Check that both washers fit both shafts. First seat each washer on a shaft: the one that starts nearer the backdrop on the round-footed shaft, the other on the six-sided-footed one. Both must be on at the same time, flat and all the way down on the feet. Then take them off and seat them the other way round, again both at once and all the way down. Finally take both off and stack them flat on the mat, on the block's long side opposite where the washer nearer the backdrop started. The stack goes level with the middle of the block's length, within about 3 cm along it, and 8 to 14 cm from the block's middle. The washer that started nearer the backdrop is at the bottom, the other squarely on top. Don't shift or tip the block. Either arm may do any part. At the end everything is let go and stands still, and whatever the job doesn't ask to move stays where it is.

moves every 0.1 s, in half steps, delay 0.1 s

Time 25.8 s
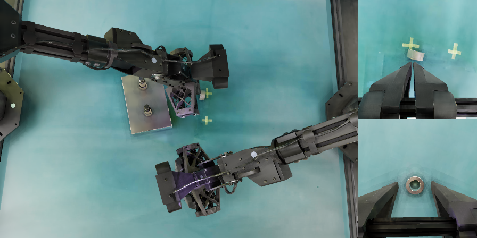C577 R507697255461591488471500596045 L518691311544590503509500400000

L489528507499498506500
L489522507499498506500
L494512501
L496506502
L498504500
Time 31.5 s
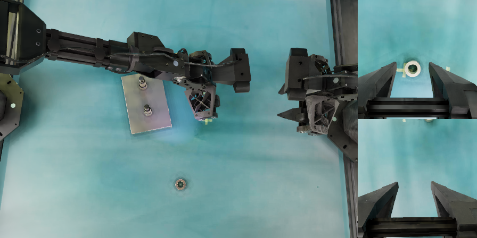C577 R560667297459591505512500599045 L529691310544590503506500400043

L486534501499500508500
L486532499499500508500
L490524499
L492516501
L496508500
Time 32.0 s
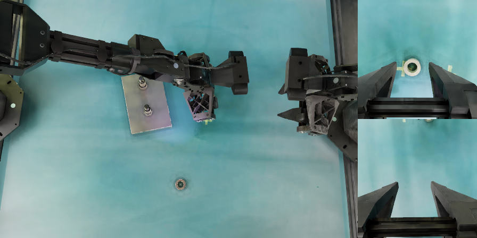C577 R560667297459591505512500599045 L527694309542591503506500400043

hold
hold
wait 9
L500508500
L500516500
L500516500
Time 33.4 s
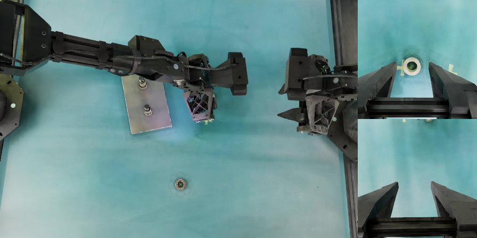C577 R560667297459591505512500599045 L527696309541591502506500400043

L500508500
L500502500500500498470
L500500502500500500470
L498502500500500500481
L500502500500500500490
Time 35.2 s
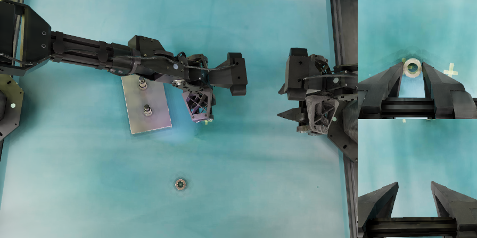C577 R560667297458591505512500599045 L526694309541591502506500400024

R470502481500490502500 L434404513501496492490
R448514458500482500500 L406402518501494492490
R430518440500474500500 L391404527501492490490
R410524422500470502500 L384410528501492492490
R398528415500470502500 L384418528501490492490
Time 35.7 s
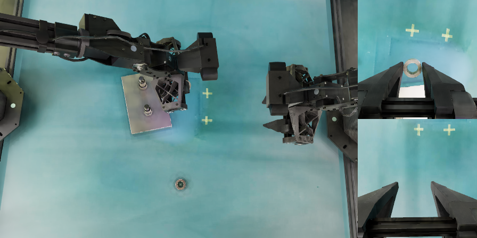C577 R550669290458591500501500600045 L508676312544590504509500400024

R391530408500472502500 L395442523501490494490
R391530408500474502500 L403464520500492498490
R391526408498478502500 L430504515500494502490
R391524408498480502500 L449536511500494504490
R397524411500482504500 L473548505
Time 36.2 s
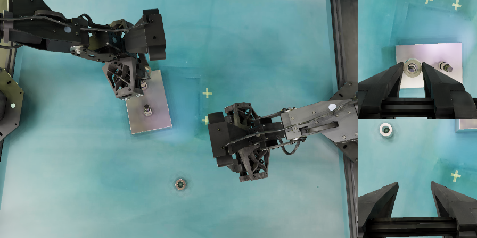C577 R526677271459591492482501598045 L487668316546589506515499401024

R402522415500484504500 L492544503
R421524429500488504500 L500528504
R437528445498492504500 L500520504
R465530466498494502500 L498512504
R490532483 L500508504
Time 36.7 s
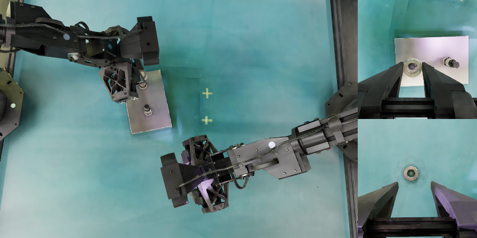C577 R509686257461591489473500596045 L485673316546589507516499401024

R499514492 L500510504
R501498490 L500510504
R503490492 L500508504
R505488492 L500504502
R503488494
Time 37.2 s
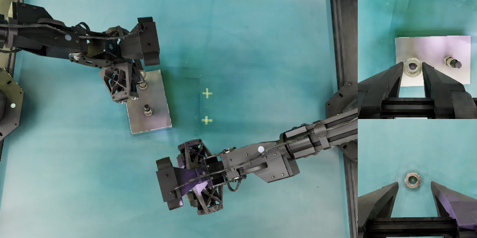C577 R507690256461591488472501596045 L485674316545589507516500401024

R503488494
R505488494
R502488496
R502490498
R500492500
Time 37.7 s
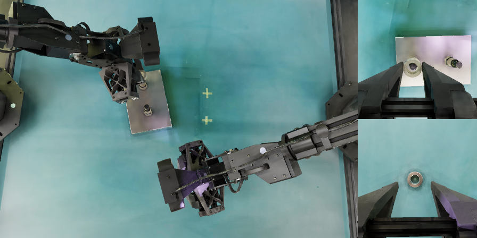C577 R508690255461591487472501596045 L485675316545589507516500401024

hold
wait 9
R496504500 L500500498
R496510498 L500504500
R494516497 L500504500
R496522498 L498506498
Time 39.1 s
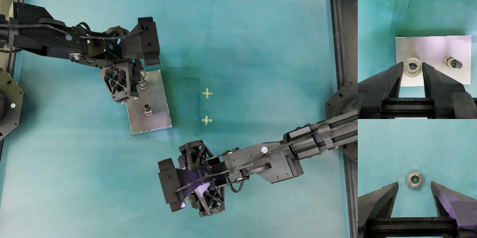C577 R507689255459590487472501596045 L485675316545589507516500401024

R498528500 L498508500
R498530500 L494512499
R498528498 L494514499
R498530500 L494514497
R500524500 L496512498
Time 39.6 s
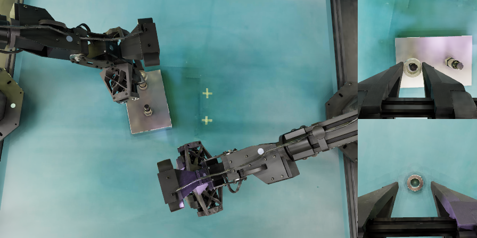C577 R507692255459590487472501596045 L485676316545589507516500401024

R500524500 L492514497
R502528500 L488516499
R500526500 L488514499
R502522500 L490518497
R504520500 L492522499
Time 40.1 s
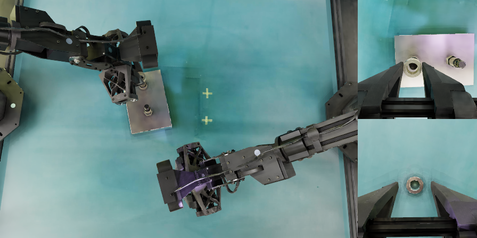C577 R506694255459590487472501596045 L484678316545589507516500401024

R502514500 L494518497
R504516502 L494518499
R506516501 L496516500
R506516501 L498520498
R504514502 L500518498
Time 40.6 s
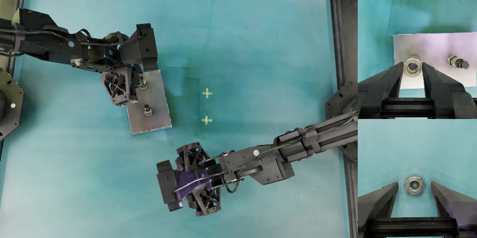C577 R506695255459590487472501596045 L484680316545589507516500401024

R502508500 L500520498
L500520500
L498522500499502506490
L498520500499502506490
L500514500
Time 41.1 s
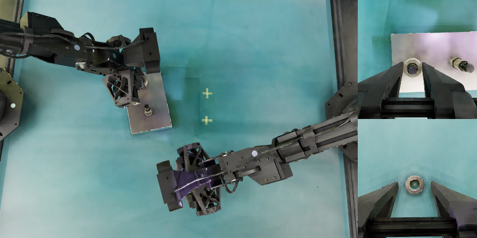C577 R507697255460591487472501596045 L485684316544590507516500401024

L498516500500500504490
L500516500
L500512500
L500512500
L500514500
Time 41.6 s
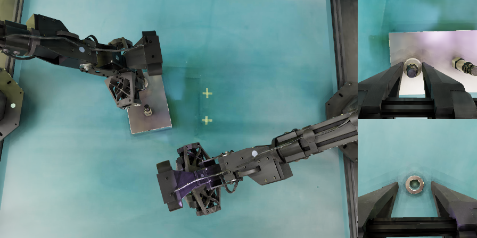C577 R507697255460591487472501596045 L485687316542590506516500401024

L498518500
R500500500 L500500500
R500500500
hold
hold
R500498498500500500468 L500504500500500500520
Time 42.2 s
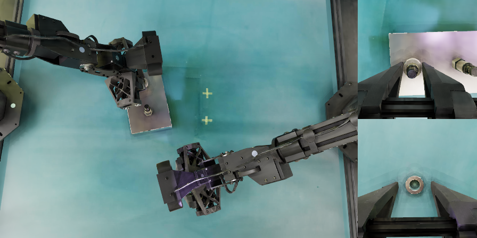C577 R507697255460591487472501596045 L485687316543590507516500401024

R500500500500502500468 L500502500500502500520
R500500500500502500481 L500500500500502500514
R500500500500502500490
R500500498500500500490 L488490499
R500500498500500500490 L476482497
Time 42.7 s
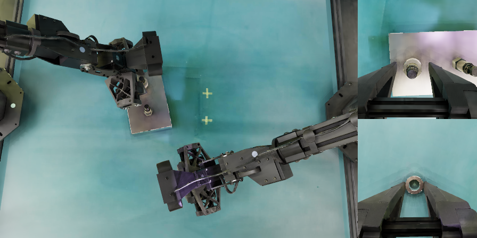C577 R507697255460591488472501596024 L485687316542590506516500401043

R498492498 L453464491
R496486500500500504490 L435448485
R490474497 L410442476500504502500
R485462494497500506490 L393442465500506502500
R482436500497502508490 L390448460500510502500
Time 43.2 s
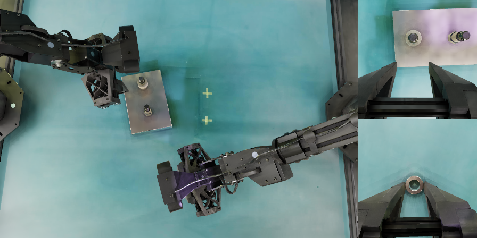C577 R507696255460591488472501596024 L472678314542590506515500401043

R481416510497504508490 L392456456500512504500
R469408545499510508490 L407468462500512504500
R453406580499520508490 L419476465500510504500
R439404616499528508490 L438486473500508504500
R434402632499530510490 L454492479500508504500
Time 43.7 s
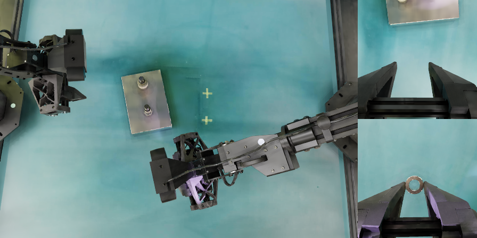C577 R502683262458590490479501598024 L453668307543590503509500400043

R434412634499530508490 L473500489500506504500
R436426630501528506490 L487504493
R443448617502526504490 L492508495
R449472605500522502490 L494510495
R466498577500516500490 L494510495
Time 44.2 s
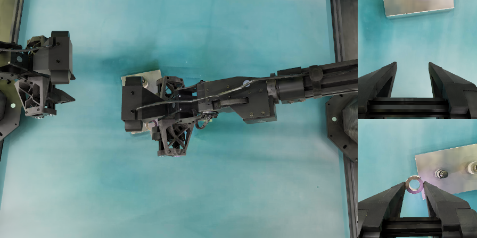C577 R490669288454589499500501600024 L449666305543590503507500400043

R480510560500512500490 L494510495
R488508533500506500490 L496508496
R490498517 L498506498
R493490509 L498504498
R493490507
